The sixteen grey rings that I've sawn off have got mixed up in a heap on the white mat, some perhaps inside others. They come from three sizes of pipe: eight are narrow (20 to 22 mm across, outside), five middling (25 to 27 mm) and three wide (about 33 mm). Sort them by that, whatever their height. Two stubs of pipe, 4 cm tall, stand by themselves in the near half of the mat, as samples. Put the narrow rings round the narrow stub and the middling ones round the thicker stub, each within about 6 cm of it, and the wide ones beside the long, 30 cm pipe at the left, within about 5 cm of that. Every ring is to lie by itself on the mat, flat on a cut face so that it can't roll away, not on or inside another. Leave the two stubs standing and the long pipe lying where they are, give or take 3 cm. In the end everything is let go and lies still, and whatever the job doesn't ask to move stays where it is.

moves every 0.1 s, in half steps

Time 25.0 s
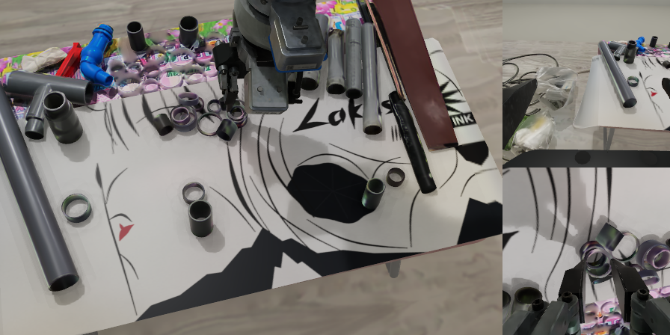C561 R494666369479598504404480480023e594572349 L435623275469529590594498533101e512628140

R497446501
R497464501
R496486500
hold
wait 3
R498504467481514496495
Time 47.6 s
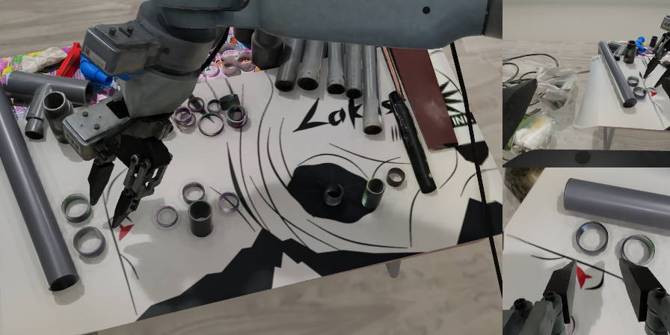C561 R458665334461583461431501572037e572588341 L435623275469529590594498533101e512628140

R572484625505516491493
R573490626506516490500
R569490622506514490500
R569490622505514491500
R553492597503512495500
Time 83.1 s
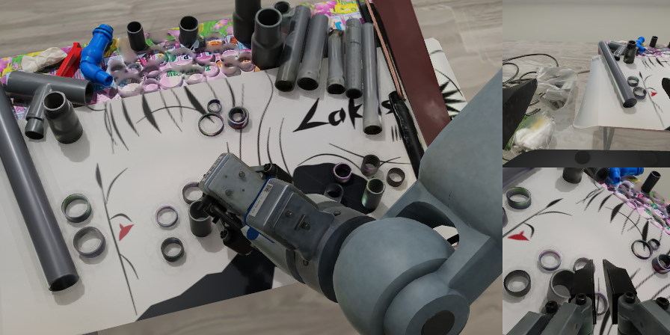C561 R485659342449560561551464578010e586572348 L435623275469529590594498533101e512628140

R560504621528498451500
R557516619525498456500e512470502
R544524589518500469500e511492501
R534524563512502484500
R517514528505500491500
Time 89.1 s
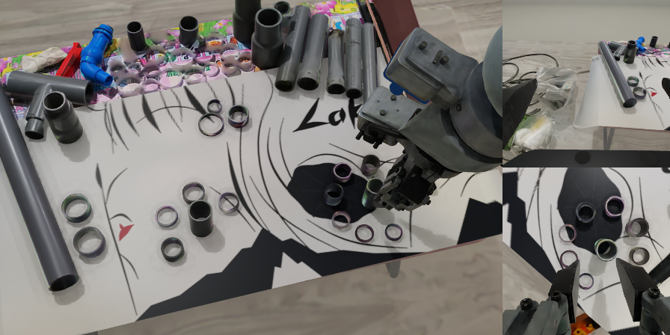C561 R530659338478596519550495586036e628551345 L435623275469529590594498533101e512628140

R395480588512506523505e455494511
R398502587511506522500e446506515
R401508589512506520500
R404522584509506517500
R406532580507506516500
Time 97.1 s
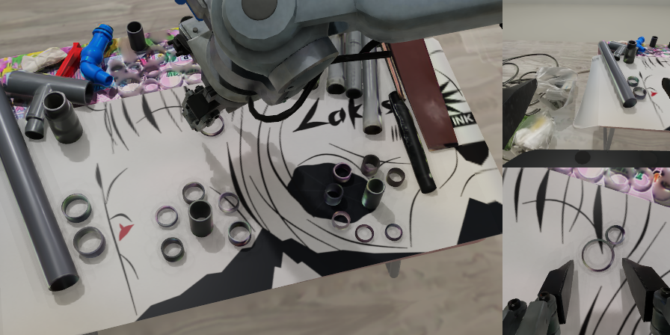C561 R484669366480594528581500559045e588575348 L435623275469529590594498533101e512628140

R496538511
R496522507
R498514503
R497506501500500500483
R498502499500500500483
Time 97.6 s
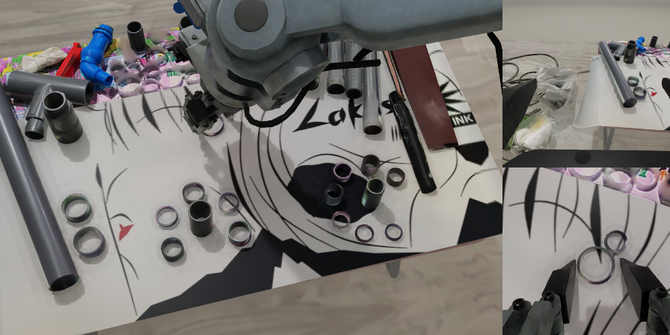C561 R484673367481594528581499558036e587577348 L435623275469529590594498533101e512628140

R499502497500500500488
R497502496
R497502496
hold
R501486498
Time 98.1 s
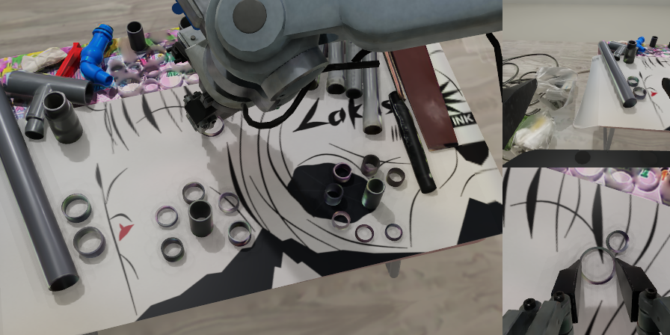C561 R483673367481594528581499558031e587576348 L435623275469529590594498533101e512628140

R501472498
R499454502
R497444505
R497462505
R495482504
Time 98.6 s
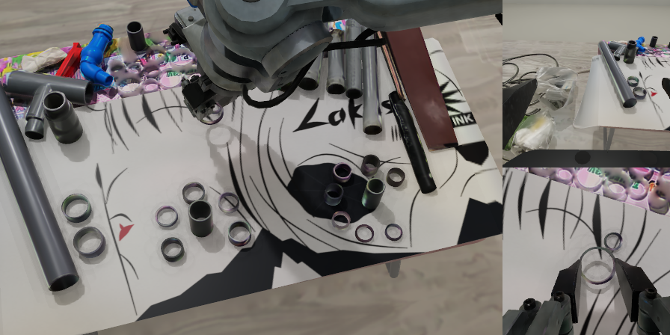C561 R483665367481594528581499558031e588573348 L435623275469529590594498533101e512628140

R499494502
R501496503
R499494502
R499494502
R499496502
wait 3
R472498489503492502495
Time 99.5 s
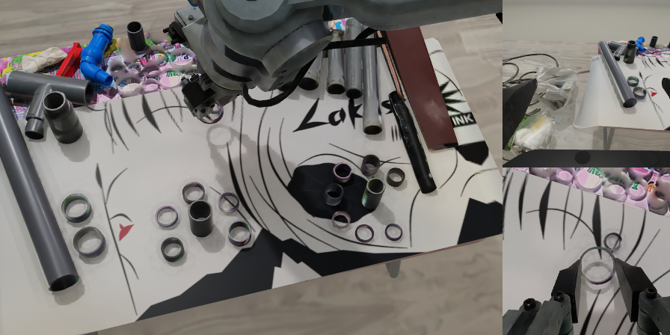C561 R483665367480594528581499559031e587573348 L435623275469529590594498533101e512628140

R446500478506484506507
R407502457509468512500
R391508450513458517500
R384510441513452519500
R386512442514450520500
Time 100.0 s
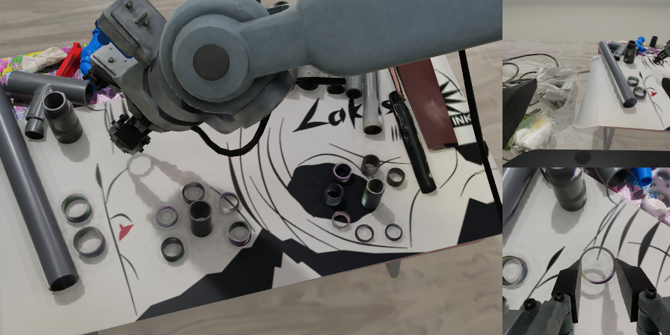C561 R456664355456586527555501584031e577575345 L435623275469529590594498533101e512628140

R396518453513458517500
R405528456509468512500
R442534476504484505500
R474538492
R494530503
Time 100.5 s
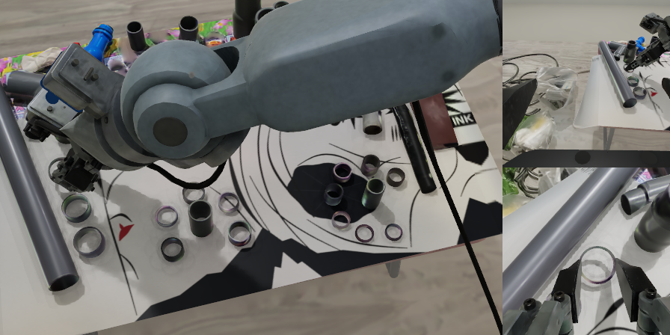C561 R440669347445581522538500593031e567579341 L435623275469529590594498533101e512628140

R498520499
R500510500500500500514
R500506500500500500508
R500504500500500500505
R500504500
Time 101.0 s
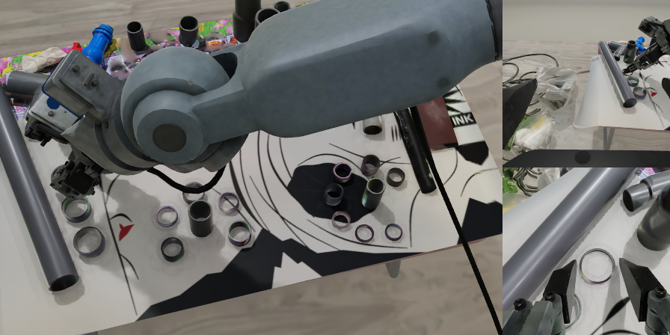C561 R440671347445581522538500593040e567580341 L435623275469529590594498533101e512628140

R500504500
hold
hold
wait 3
R517480510499494497500
R535458520501490494500
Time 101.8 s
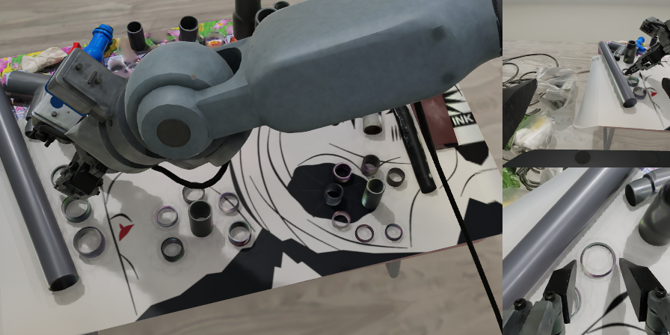C561 R442670348446582520535500594040e569577342 L435623275469529590594498533101e512628140

R574458551503474483490
R606474560500458472490
R627486583501454466493
R624486586499450465500e498382492
R627488592502452464500e484402484
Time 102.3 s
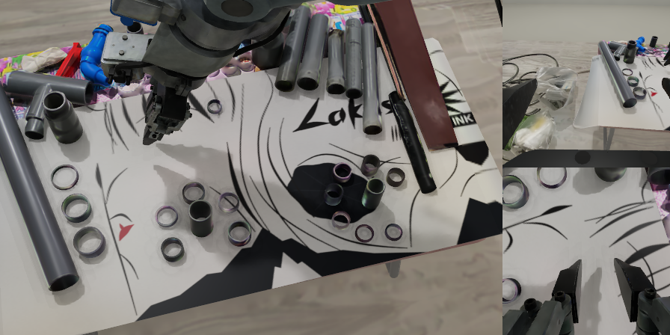C561 R469665360464593499493499600030e576557345 L435623275469529590594498533101e512628140

R630486599505454464500
R602488580505470475500
R565492555502484488500
R531498522500494496500
R509498512
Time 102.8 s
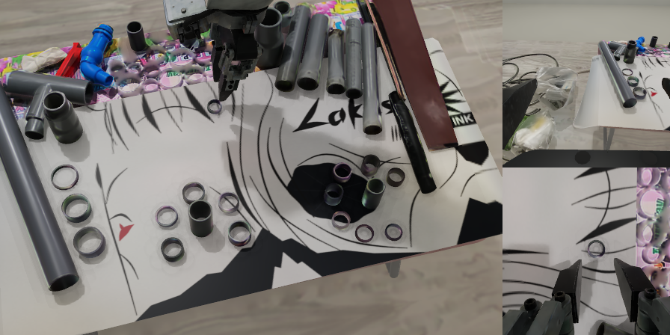C561 R488664373480598495473500596030e573549342 L435623275469529590594498533101e512628140

R499496502
hold
hold
R493516496507480483500
R488536493516462468500
R482542495513474477500
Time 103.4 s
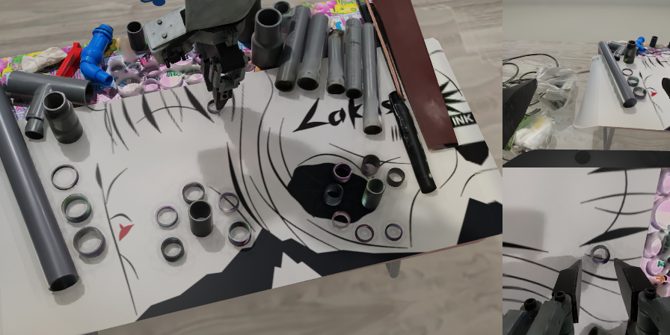C561 R486668371493600498457499590030e563551338 L435623275469529590594498533101e512628140

R494540506504494493500
R505526512
R501516503
R497506501500498500484
R499502502501500498484e504510505
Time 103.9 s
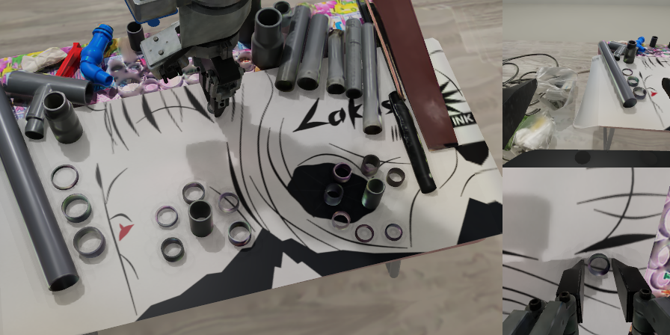C561 R486673373495600499456498590022e559555337 L435623275469529590594498533101e512628140

R500502500501500498489e506508506
R496502495
R500500500
hold
R502486501500500500506
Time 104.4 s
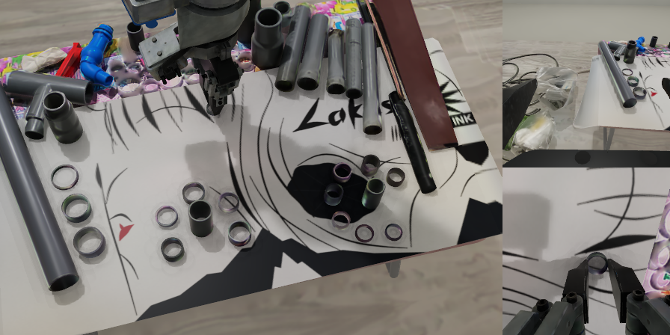C561 R486673372495600499456499590019e560556337 L435623275469529590594498533101e512628140

R501472503
R499454502
R497448501
R498468499
R498488499
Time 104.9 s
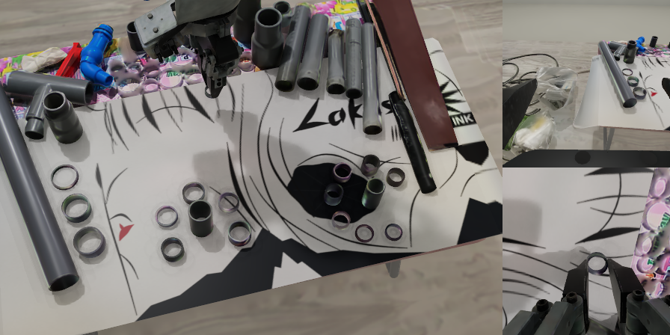C561 R486664373495600499456498590019e562550337 L435623275469529590594498533101e512628140

hold
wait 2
R520486486
R537472475
R570464452501496498500
R596466432500494496500
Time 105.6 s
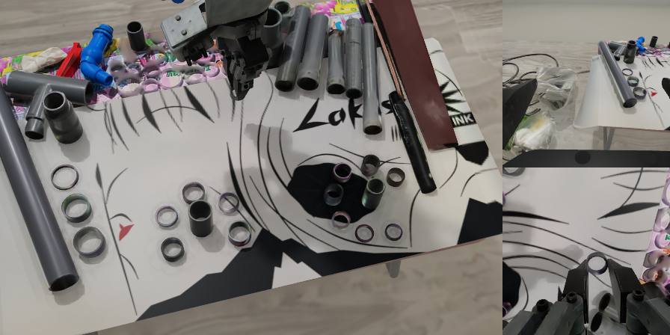C561 R497660368496600501456498590019e572541339 L435623275469529590594498533101e512628140

R614482415498492495500
R618494413498492495500
R624502411498492492500e580442492
R622500415499492493500e571440485
R626500419500494491500
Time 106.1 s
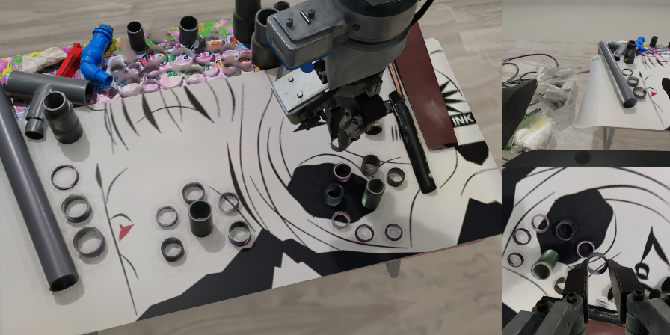C561 R526658348501600501451500587019e594527339 L435623275469529590594498533101e512628140

R627502418499494493500
R595538434498494495500
R566570452498496495500e495508504
R538572473e463510504
R519556490
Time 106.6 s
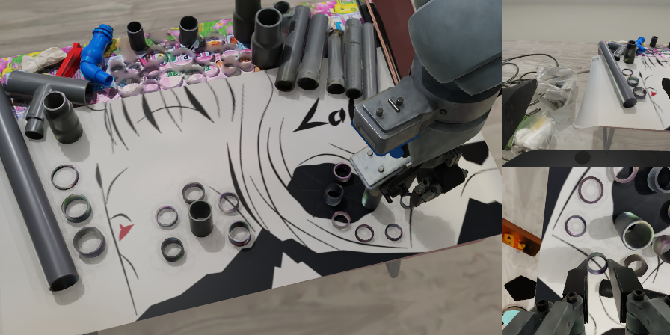C561 R544669337505600501449502586019e600525339 L435623275469529590594498533101e512628140

R504534500
R502518501e462488490
R499506502500498500514e467480486
R502500508503498499508
R502500505503500499505
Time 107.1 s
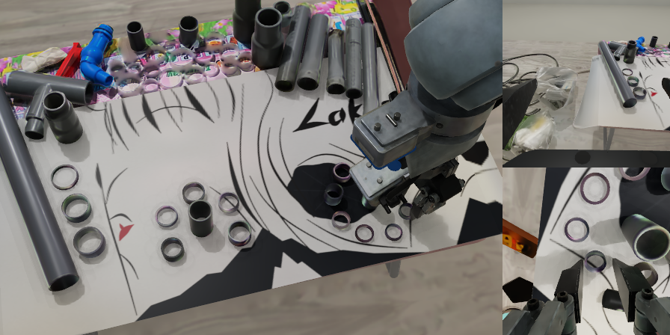C561 R544673337505600501448502586027e595525339 L435623275469529590594498533101e512628140

hold
hold
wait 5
R501474503
R503448506
R508408523
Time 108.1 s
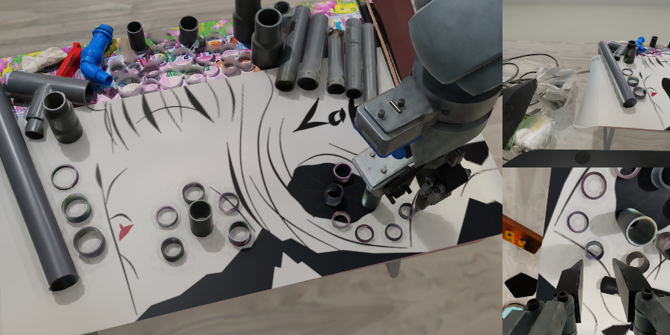C561 R545665337506600501448503585027e597520335 L435623275469529590594498533101e512628140

R514384536e533406434
R513378542501502503514e529406424
R518384545503502502514
R512416539504500500510
R505442528e503462458
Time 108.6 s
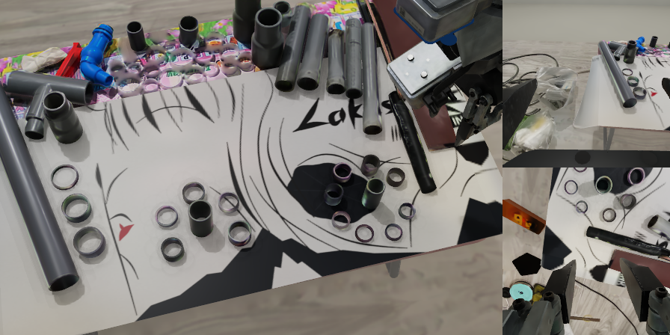C561 R549640344505600501448502585041e605503322 L435623275469529590594498533101e512628140

R502474513e492476473
R501490510
hold
hold
hold
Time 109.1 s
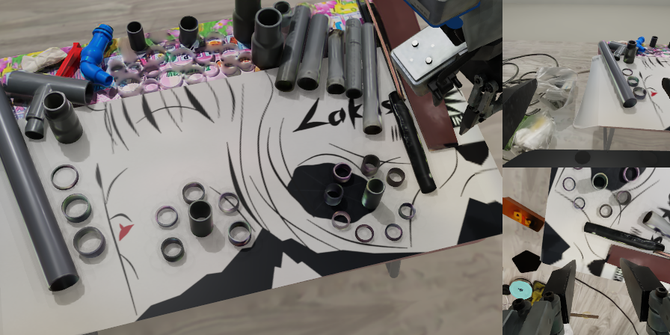C561 R549638346506600501448502585041e604500319 L435623275469529590594498533101e512628140

hold
hold
hold
hold
hold
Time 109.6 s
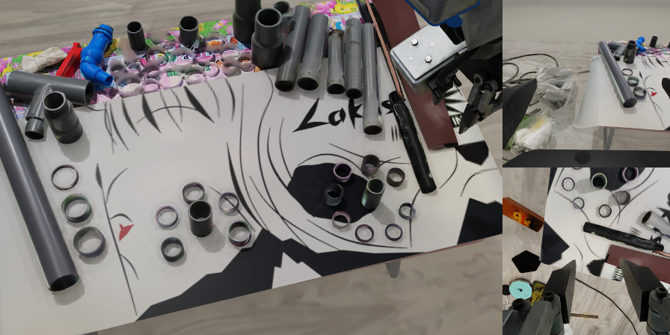C561 R549638346505600501448502585041e604500319 L435623275469529590594498533101e512628140

hold
hold
hold
hold
hold
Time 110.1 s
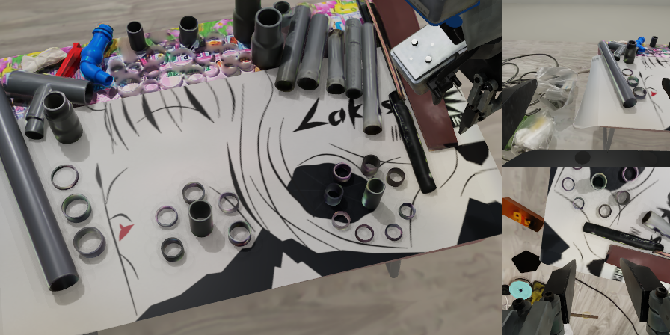C561 R549638346505600501448502585041e604500319 L435623275469529590594498533101e512628140

done
